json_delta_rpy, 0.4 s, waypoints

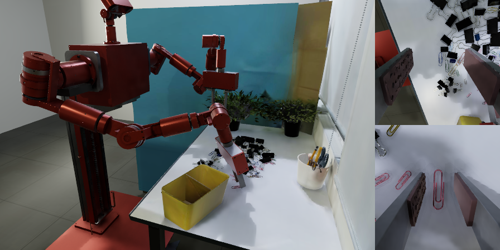R 578 -101 25, 28 20 -94, 55 -83 -1, 31. L 415 220 210, 0 -1 -100, 98 -21 0, 54. Camera 667 -928 544, -32 88 -34, 94 34 0

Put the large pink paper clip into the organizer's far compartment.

{"right": {"position": {"x": -0.1, "y": 0.9, "z": -10.7}, "rotation": {"roll": -0.2, "pitch": 0.0, "yaw": 0.1}, "grip": 0.30}, "left": {"position": {"x": -0.1, "y": 0.1, "z": -0.2}, "grip": 0.57}}
